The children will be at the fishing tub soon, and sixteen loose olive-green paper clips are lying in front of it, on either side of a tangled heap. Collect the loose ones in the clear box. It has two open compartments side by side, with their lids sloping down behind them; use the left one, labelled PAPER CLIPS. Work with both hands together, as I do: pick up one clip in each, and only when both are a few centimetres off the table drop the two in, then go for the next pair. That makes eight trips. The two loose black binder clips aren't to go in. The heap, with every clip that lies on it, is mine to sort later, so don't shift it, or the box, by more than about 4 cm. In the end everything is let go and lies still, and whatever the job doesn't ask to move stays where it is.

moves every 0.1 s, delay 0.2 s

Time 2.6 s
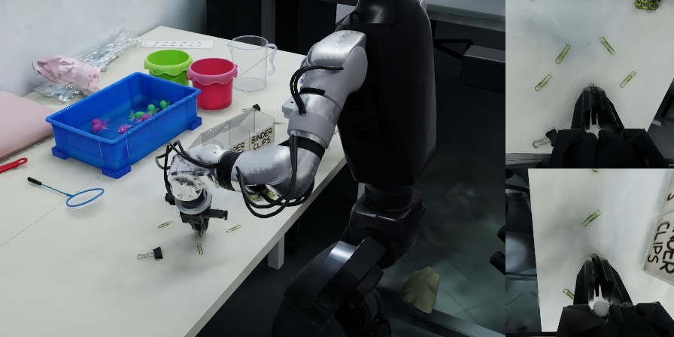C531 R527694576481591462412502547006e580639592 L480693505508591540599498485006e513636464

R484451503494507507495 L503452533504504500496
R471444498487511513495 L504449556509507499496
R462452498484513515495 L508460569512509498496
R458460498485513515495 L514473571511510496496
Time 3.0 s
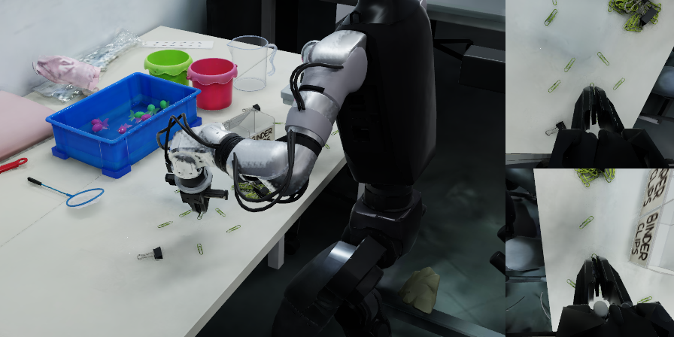C531 R525685577477589461415501553006e580638593 L480682511508591540599499484006e511634465

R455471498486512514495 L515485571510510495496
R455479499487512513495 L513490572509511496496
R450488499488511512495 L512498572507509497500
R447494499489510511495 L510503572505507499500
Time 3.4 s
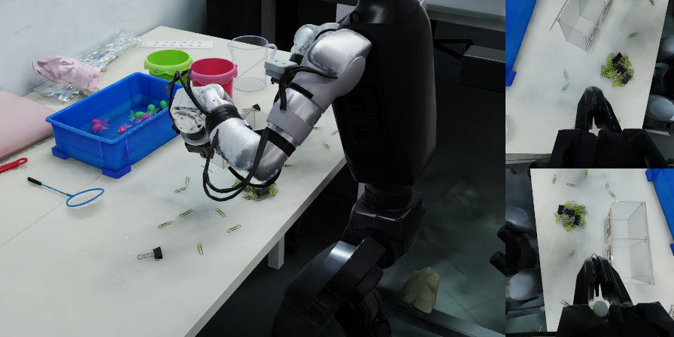C531 R511674575458575450424501565006e575641591 L484672538517583553596498471000e502637479

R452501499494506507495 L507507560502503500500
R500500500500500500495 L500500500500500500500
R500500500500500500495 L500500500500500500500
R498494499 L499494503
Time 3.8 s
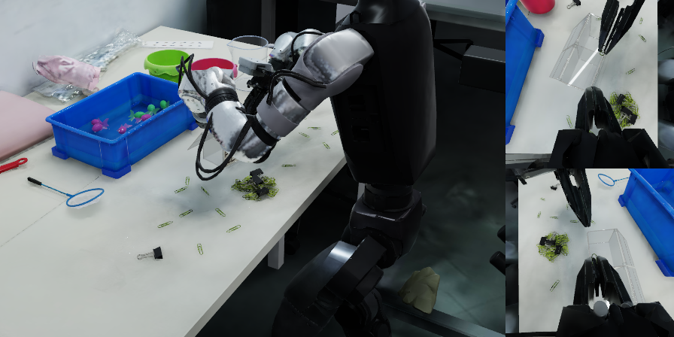C531 R497674574446565447432503573005e566645588 L488673560525578557593496464000e498640496

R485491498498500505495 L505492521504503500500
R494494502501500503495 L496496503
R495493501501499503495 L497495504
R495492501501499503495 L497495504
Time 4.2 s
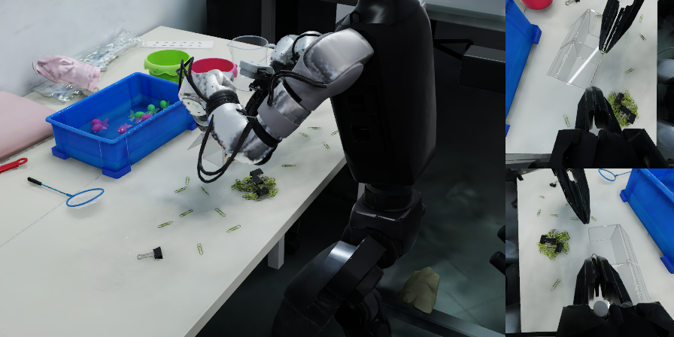C531 R498675573446565447432504574005e566645587 L489673559526578557593495464000e499640496

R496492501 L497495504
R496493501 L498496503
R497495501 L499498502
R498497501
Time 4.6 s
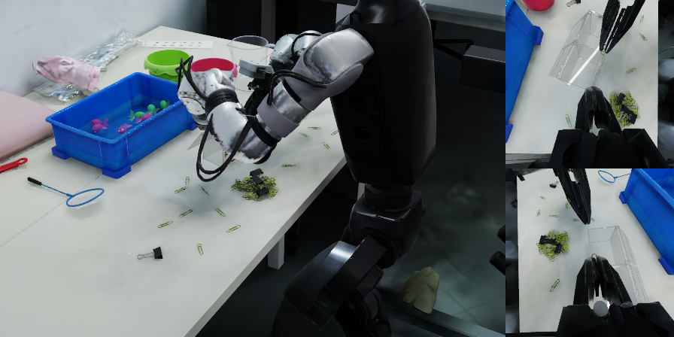C531 R497674573446565447432503573005e566645587 L488673560525578557593496464000e498640496

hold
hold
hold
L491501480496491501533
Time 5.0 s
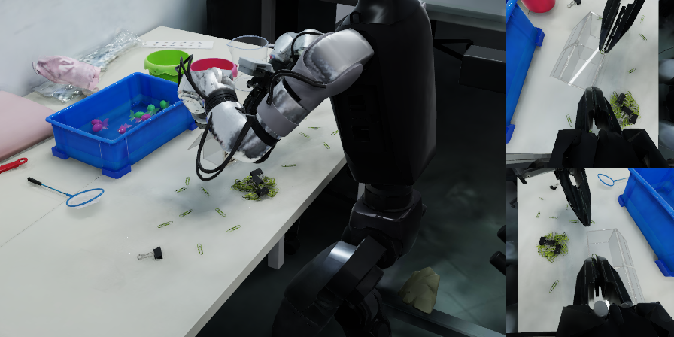C531 R496673573445564447432502573005e566645588 L488672560525578557593497464000e498640495

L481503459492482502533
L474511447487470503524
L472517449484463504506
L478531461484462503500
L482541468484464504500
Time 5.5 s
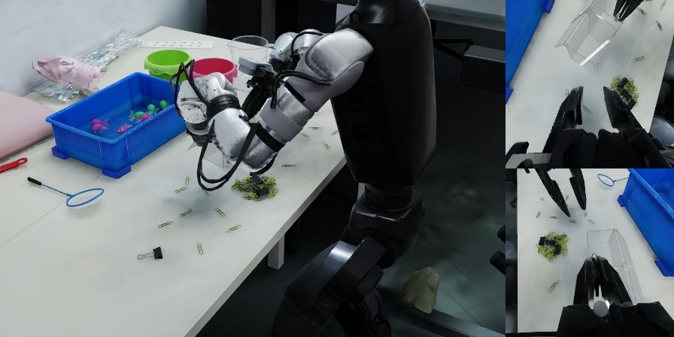C531 R496673574445564447432502573005e566645588 L482676546508586551600495491033e501641489

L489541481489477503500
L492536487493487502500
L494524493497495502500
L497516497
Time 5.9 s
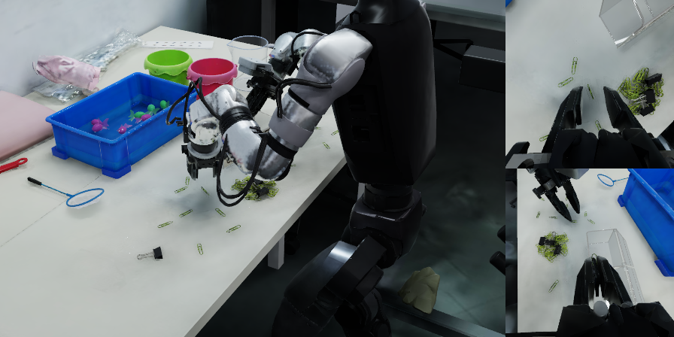C531 R496673574445564447432502573005e566645588 L479688540493592540598498521033e505646490

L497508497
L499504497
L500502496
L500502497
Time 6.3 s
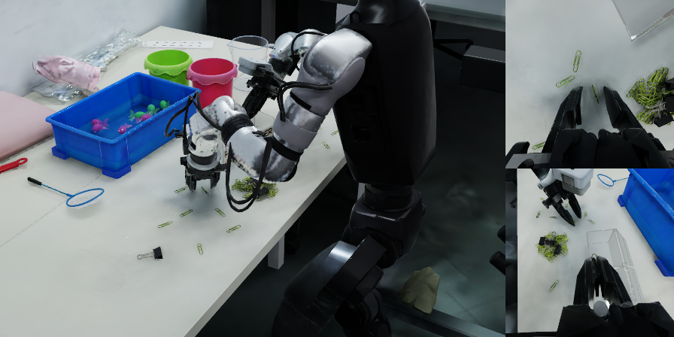C531 R496673574445564447432502573005e566645588 L478693539491592538597500524033e508647491

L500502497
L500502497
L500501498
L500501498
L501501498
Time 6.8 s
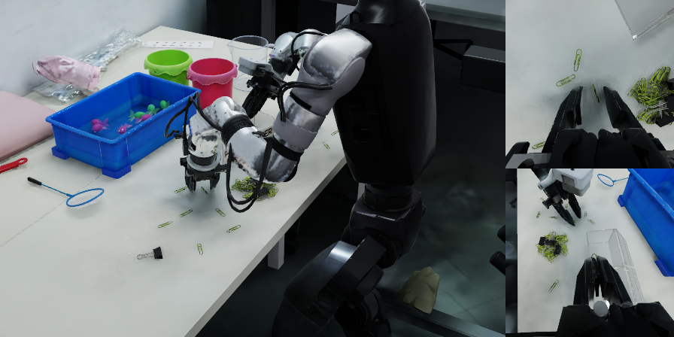C531 R496673574445564447432502573005e566645588 L477693539490592538597500524033e508647491

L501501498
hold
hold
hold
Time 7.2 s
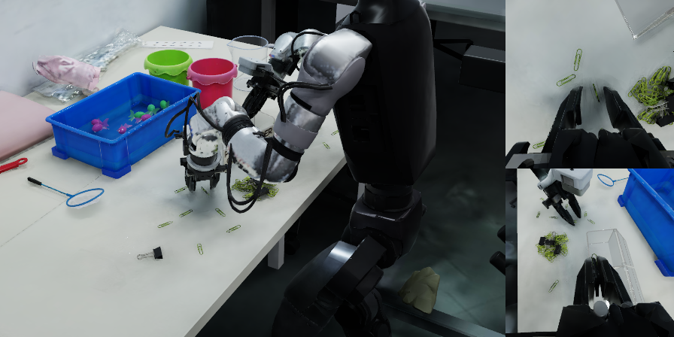C531 R496673574445564447432502573005e566645588 L477693539490592538597501524033e508647491

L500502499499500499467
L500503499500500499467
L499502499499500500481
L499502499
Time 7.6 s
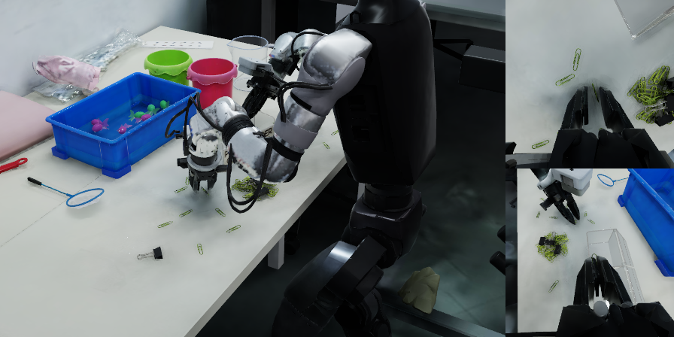C531 R496673574445564447432502573005e566645588 L478693539491592538597500523001e508647491

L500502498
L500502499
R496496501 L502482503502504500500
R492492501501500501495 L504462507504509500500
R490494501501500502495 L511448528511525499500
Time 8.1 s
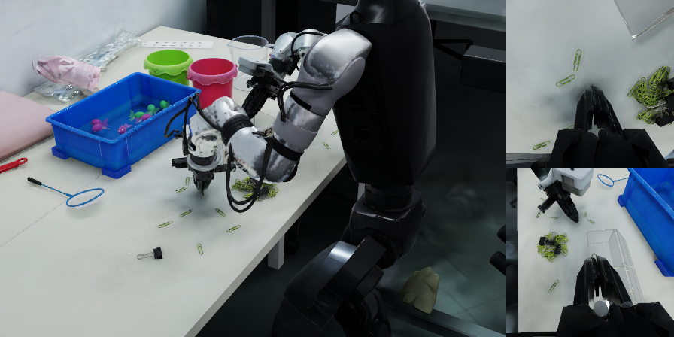C531 R496672574445564447432501573005e565645588 L477692538490592537597501524001e506646491

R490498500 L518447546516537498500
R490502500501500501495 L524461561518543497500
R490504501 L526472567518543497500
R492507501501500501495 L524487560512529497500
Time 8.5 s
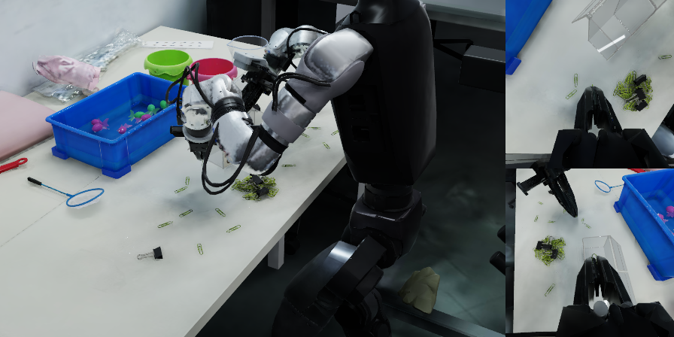C531 R493670574444563447431500573005e563644588 L479677547502587549600500496001e500641491

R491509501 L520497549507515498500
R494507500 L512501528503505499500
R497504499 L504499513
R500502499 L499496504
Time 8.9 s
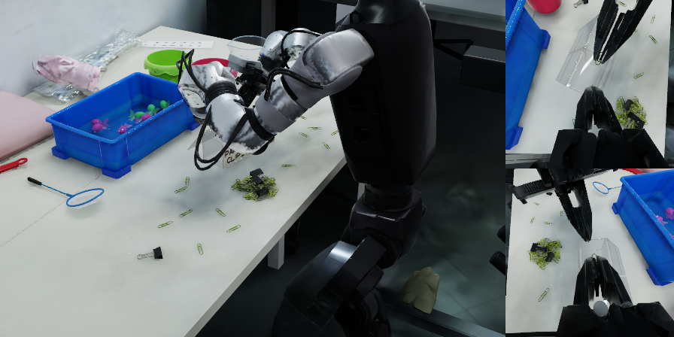C531 R490672574443562447431499573005e560644588 L487673566522580556594499465001e498639501

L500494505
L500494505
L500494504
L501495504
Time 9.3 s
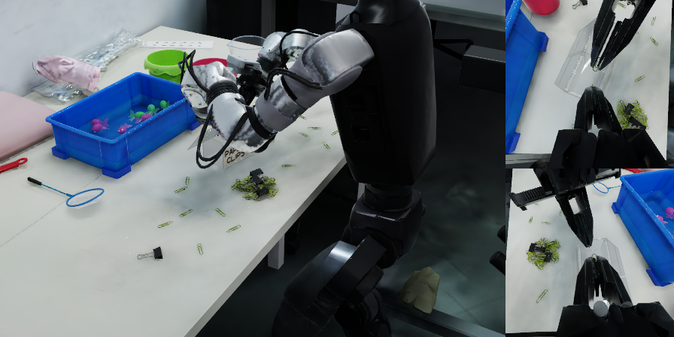C531 R489672574443563447431499573005e560644587 L487674567521580556594499465001e498639503

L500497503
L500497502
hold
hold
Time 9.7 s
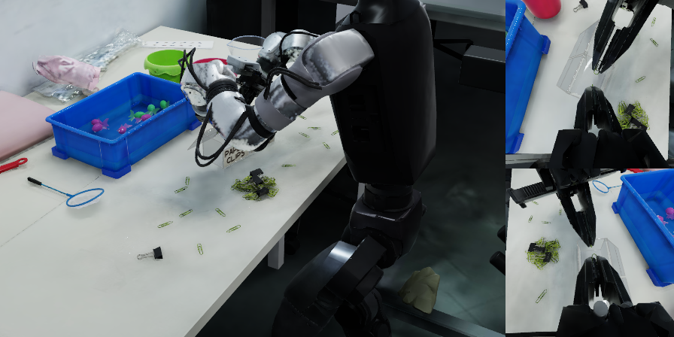C531 R489672574443563447431499573005e560644587 L487673568521580556593500464001e498638504

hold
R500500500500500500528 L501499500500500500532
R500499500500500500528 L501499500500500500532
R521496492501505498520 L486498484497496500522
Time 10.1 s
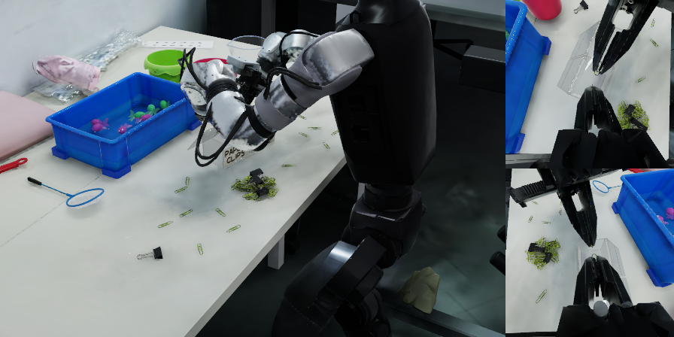C531 R489672574443563447431499573009e561644587 L487673568521580557593500464005e497638503

R542494484502510496500 L471498468494491501505
R558496479504518493500 L460506455489483502500
R560499478507525492500 L460515453486477502500
R552517482507527491500 L467530462485477502500
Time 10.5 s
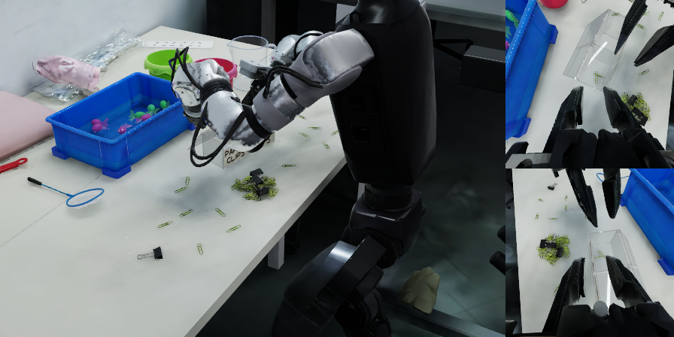C531 R499673570443566452437502577032e569647585 L480672561516582554596500471032e496637500

R543533485507527491500 L472539471486478503500
R525544492506520492500 L483542481489484502500
R513545495505514494500 L490539487491489502500
R503538499504506497500 L494531492494494502500
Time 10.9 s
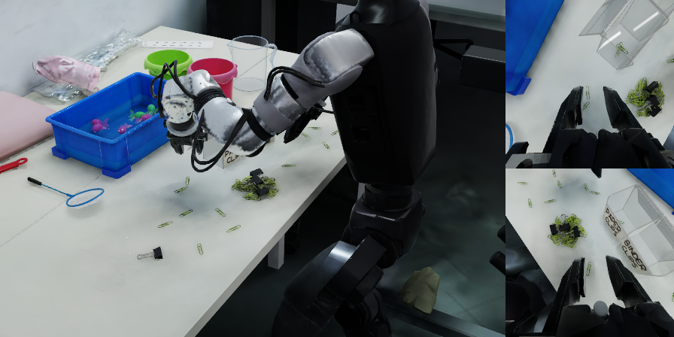C531 R517680564439575476464502593032e584651573 L471681551504590544600498495032e496638498

R502532498 L496525495497497501500
R501522498 L497519495
R501516496 L498515496
R502510495 L499509496
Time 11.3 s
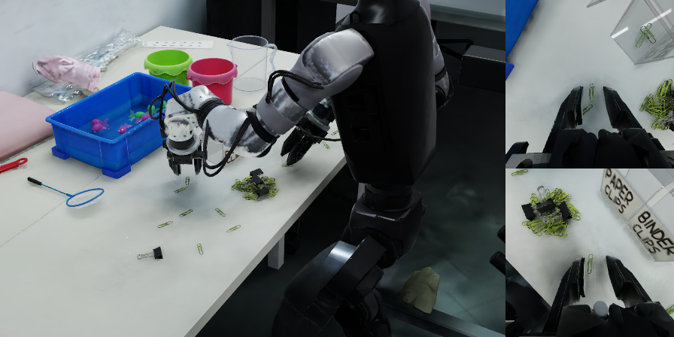C531 R519692564440578485473498596032e588652566 L470691550500592540600499502032e499640501

R504507495 L500505496
R507507496498500496500 L500505495
R508507496498500496500 L500504496
R508507496499500496500 L500504496
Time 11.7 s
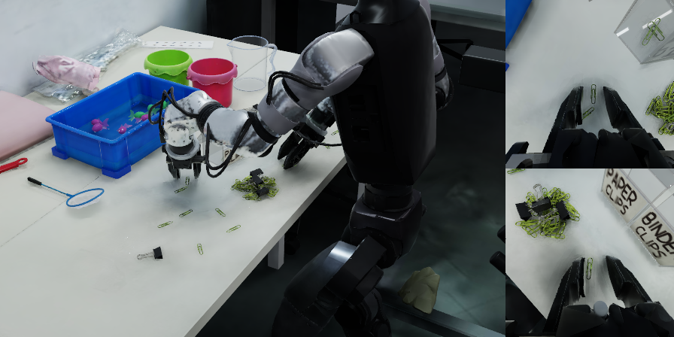C531 R517694564438577485473497596032e587652566 L469693550500592540600499502032e499640501

R508507497499500496500 L500505495
R508507497499500496500 L500504495
R507507496499500497500 L500504496
R505505497 L500504496
R505505498 L500504496
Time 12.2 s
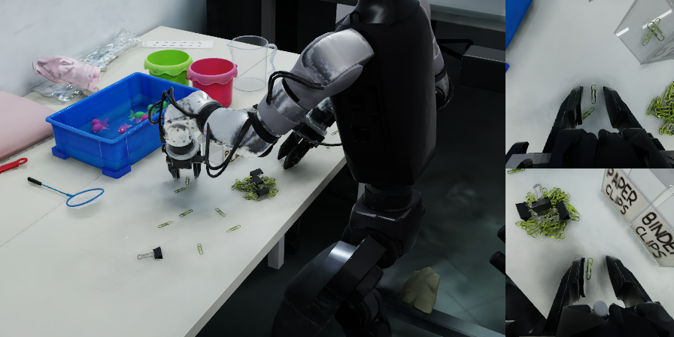C531 R517694564438577485473497596032e587652566 L469693550500591540600499502032e499640501

R505505498 L500504496
R505505498 L501504496
R508498497500501492500 L501504496
R510490496502502487500 L500504496
R510497496502502487500 L500504496
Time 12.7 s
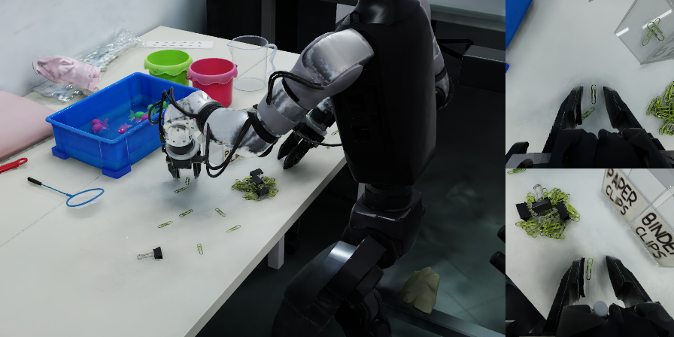C531 R517694564439578485473497596032e586652566 L469693550500591540600499502032e499640501

R505504497502501492500 L500504496
R501510497500500497500 L501504496
R499509499 L500504496
R501507499 L500504496
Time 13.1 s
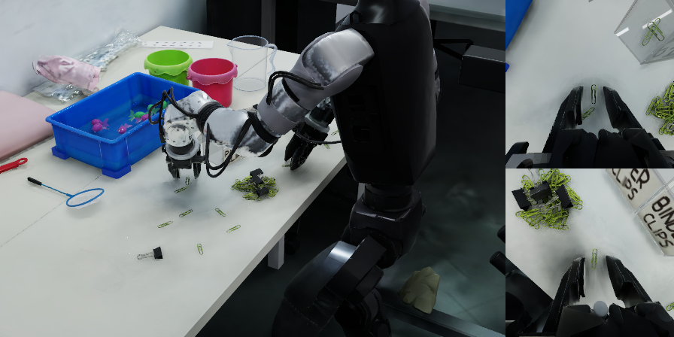C531 R520694563449585488475499597032e583653567 L469693550500591540600499502032e499640501

R500500500500500500500 L500504496
L500504496
R502501500 L500504496
L501504496
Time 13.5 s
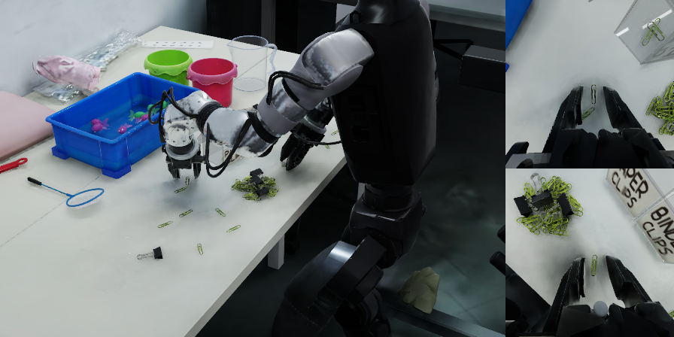C531 R518694563447584487474498596032e583653567 L469693550500591540600499502032e499640501

L500504495
L500504496
L500504496
L500504496
L501504496
R501502500500500499468 L501504496498500501468
R501503499500500499468 L500504496498500501468
R500503501500500500481 L500504495498500501481
R501503502501501500495 L499504494
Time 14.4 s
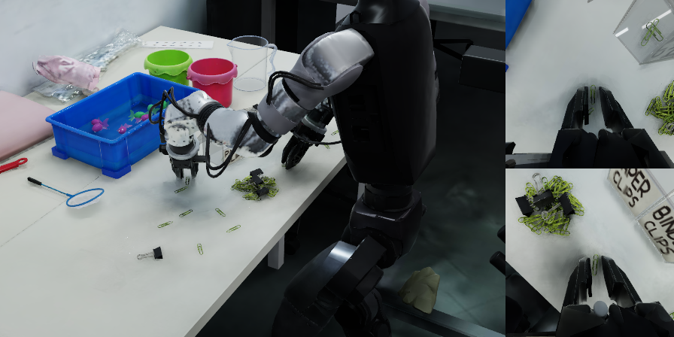C531 R519694562447584486473499596012e583653566 L470693550500591541600499501012e499640501

R501502502500501499495 L499504495
R502502502501501499495 L500503495
R500482502498497504495 L501484496500502500496
R497461504496493509495 L503465498502505499496
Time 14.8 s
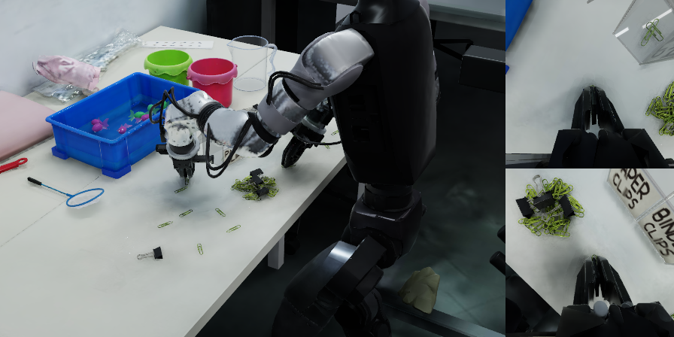C531 R518694562447583486474499596005e583653568 L470693550500591541600500501005e499640500

R478443509490482520495 L514449513509516498496
R460436511485472529495 L525443529516524498496
R440450521488467523495 L536455541518528497496
R429464527493466513495 L542466548519528497496
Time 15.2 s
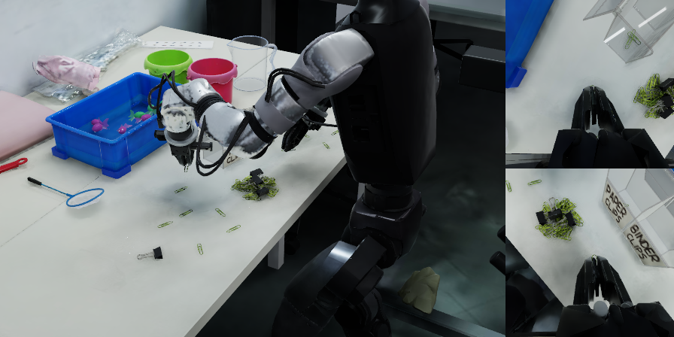C531 R514681566439573470458502591005e579650575 L472680552506589546599499488005e497638498

R438488525498477504495 L538484544513519498496
R457509519498489500495 L533497537507510499496
R479512509498496500495 L518501521502503499496
R488502505 L506500509
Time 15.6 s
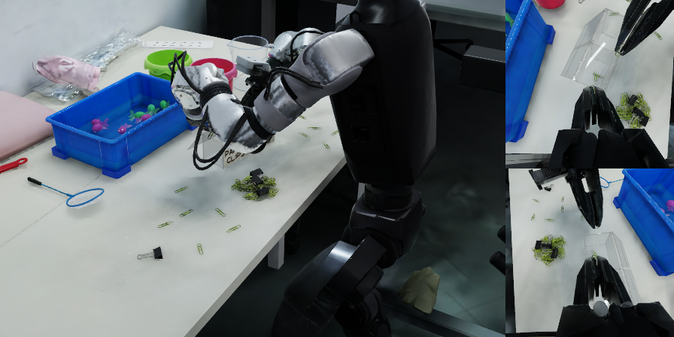C531 R494673574443565450434501575005e564645587 L484673565521580556594500466005e497638501

R494494502501498503495 L498498501
R493490501501499504495 L499497502
R493490501501499504495 L500496502
R493490501501499504495 L500496502
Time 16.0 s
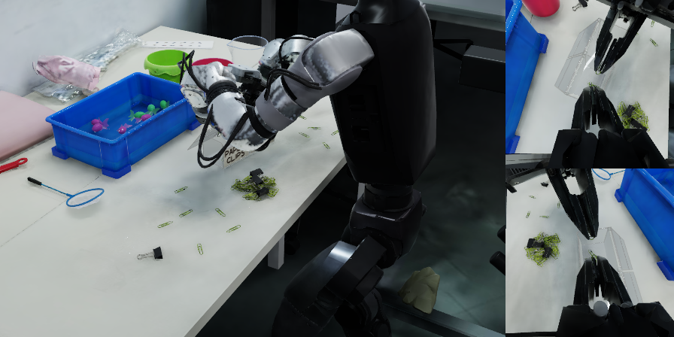C531 R491677575446566447433504574005e560645587 L487674568522580556594498465005e498639504

R494491501501499504495 L500497501
R496494501 L500498501
R498496501
R499498500
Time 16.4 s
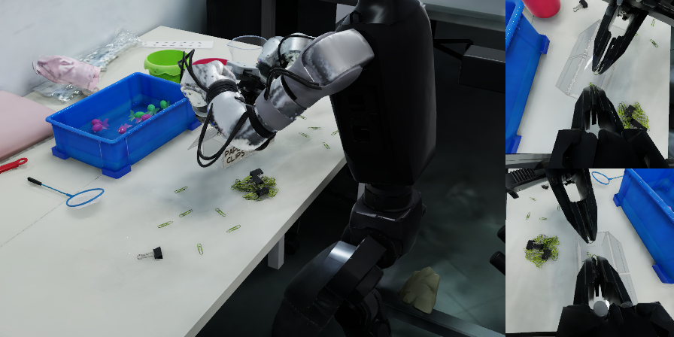C531 R490676575445564447432502574005e559644587 L487674568522580556594499465005e498639504

hold
hold
hold
hold
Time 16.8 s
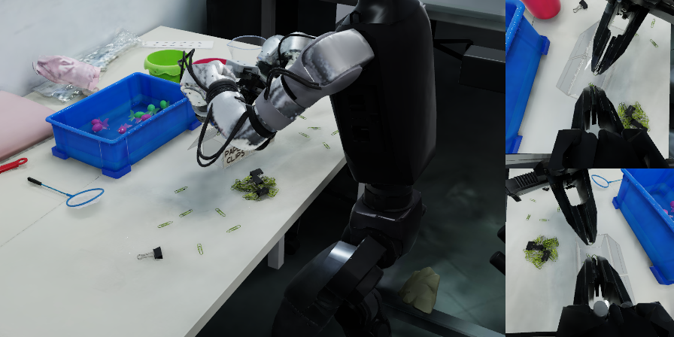C531 R490675575444564447432501573005e559644587 L487674568522580556593499464005e498639504

R500500500500500499529 L500499500500500500529
R500499500500500499529 L500499500500500500529
R514494520501506496521 L488495481498501501521
R529489539503512493500 L475492462496502502505
R542488557506525486500 L464495446492503504500
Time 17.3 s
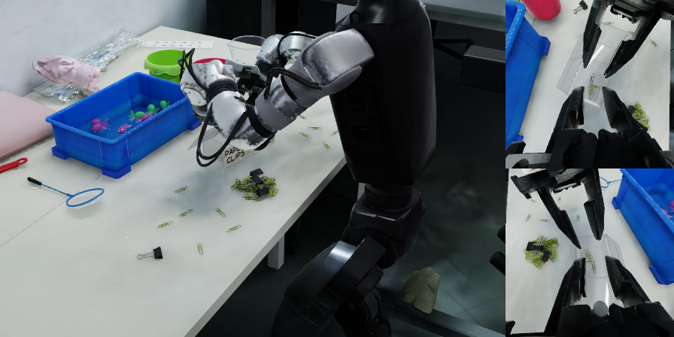C531 R490674576444565448433502574033e561643589 L486673567522580556593499464032e497637502

R546490560506534481500 L466501443489505504500
R546504561507540477500 L468519447487505504500
R546518561508543476500 L471534453487504504500
R538542549507538478500 L482546468490504502500
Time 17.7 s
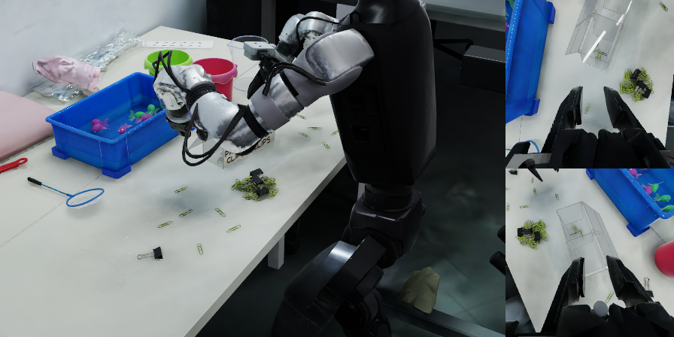C531 R504671594445578470457505590033e568640592 L474672550518587546592502461033e494634494

R532558540507533480500 L487550478491502502500
R520556523504520487500 L495543489495501501500
R514546512503510492500 L498535493497500501500
R508529506503503497500 L499522496
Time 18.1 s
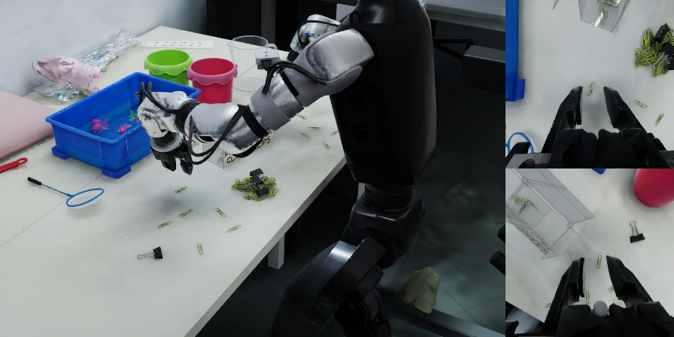C531 R515687609459591497501504600033e569642590 L468688540518592535590499456033e494634494

R504519504 L500516497
R504509504 L500509498
R504506503 L500506498
R506505501 L501505497
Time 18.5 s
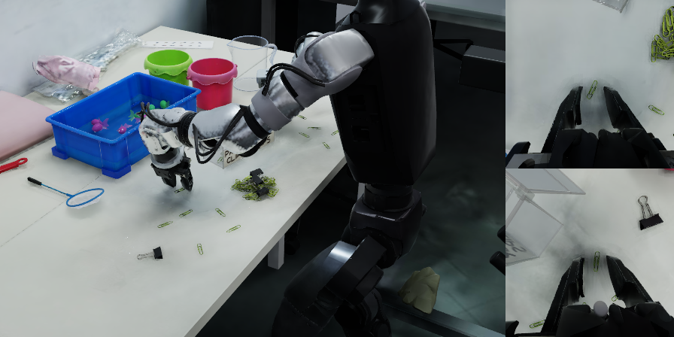C531 R516694610460592500503502600033e568645587 L468693540517592536590500456033e495635497

R506505500 L501505497
R506505500500501497500 L501505496
R506505500500501497500 L501505496
R506505500 L501504497
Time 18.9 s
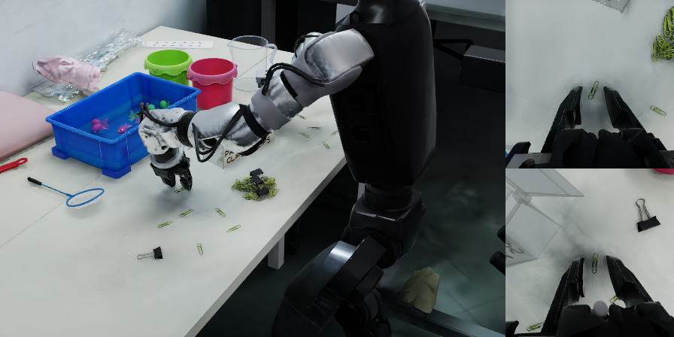C531 R515694610459591500503501600033e568645587 L467693540517592536590501456034e495635497

R506505500 L501504497
R506505500500500498467 L501505497498500499466
R506505500500500498467 L501505497498500499466
R505505499499500498480 L501505496498499500480
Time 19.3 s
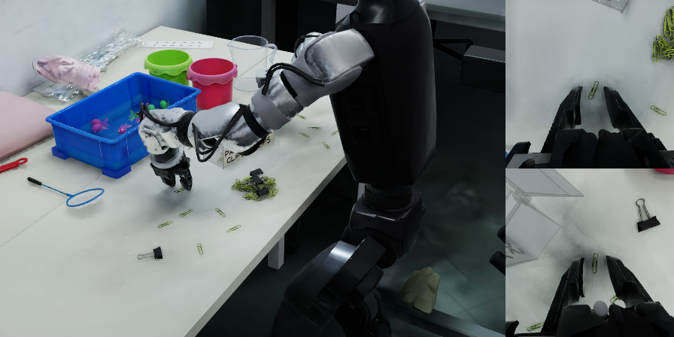C531 R515694610459591501503501600019e568645587 L468693540517592535590500456021e495635497

R506505501500501497495 L501504495499499500495
R506504501500501497495 L501504496499499500495
R505504501500501498495 L501504496498499499495
R503483498500498500495 L503486498500499499495
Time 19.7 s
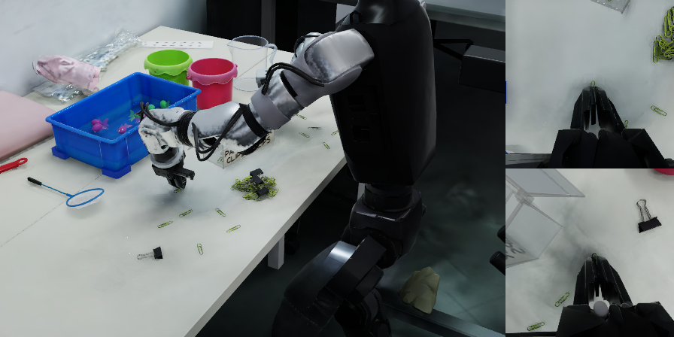C531 R515694610459591500502502600005e568645588 L467693540517592536590501455007e495635497

R501462496499495502495 L505468501501498498495
R487443481496480511495 L514454517507498496495
R472437466492468520495 L521450533512497495495
R461449451490459525495 L528461540514496493495
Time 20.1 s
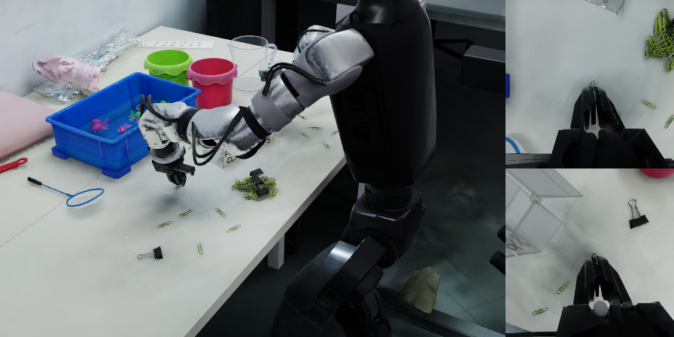C531 R516684610459591497497502600005e569643590 L468685540516592536590501457007e495635494

R456461444490457527495 L528469541514495493495
R451479439491459526495 L531479546513496493495
R450493434492461524495 L531484547512496494495
R459505444495475515495 L527492542508497496495
